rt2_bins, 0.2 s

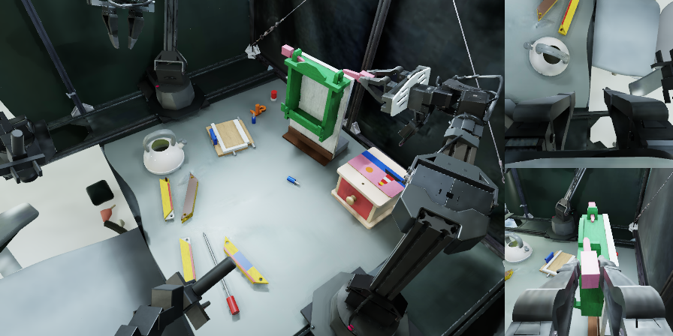R 261 -128 352, -17 95 -24, 98 18 1, 16. L -153 305 365, -34 -34 -87, -92 -6 39, 29. Camera -311 -529 794, 35 55 -76, 84 -55 -1

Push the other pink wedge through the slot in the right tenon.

0 129 127 123 128 128 128 255 128 128 128 128 128 128 131
